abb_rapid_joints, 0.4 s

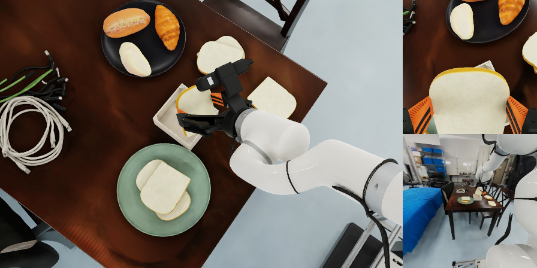R joints -5 -26 -76 2 -8 22, 808 -65 153, 69 -6 -73, -36 -89 -27, 97. Camera 558 249 1429, 15 -20 -97, -81 -58 0
MoveAbsJ [-4.8,-25.7,-76.3,1.6,-7.6,22.5], vmax, fine, tool0;
g_MoveTo 97.0;

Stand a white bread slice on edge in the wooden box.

MoveAbsJ [-4.4,-25.1,-68.9,-0.8,13.9,16.3], vmax, fine, tool0;
g_MoveTo 94.7;
